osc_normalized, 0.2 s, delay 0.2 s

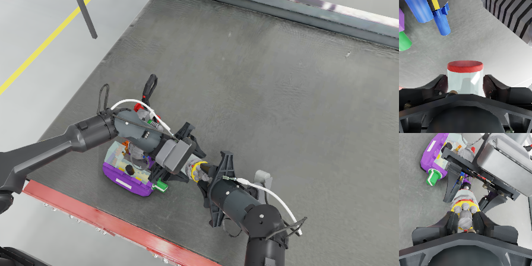R 355 -127 149, 46 63 -62, 73 12 67, 20. L 388 -79 100, 11 -66 -75, 89 -27 37, 52. Camera 131 -195 760, 46 17 -87, 35 -94 0

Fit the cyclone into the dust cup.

[0.000, 0.000, 0.000, 0.000, 0.000, 0.000, 0.99, -0.001, -0.004, 0.004, 0.000, 0.000, 0.000, 0.74]
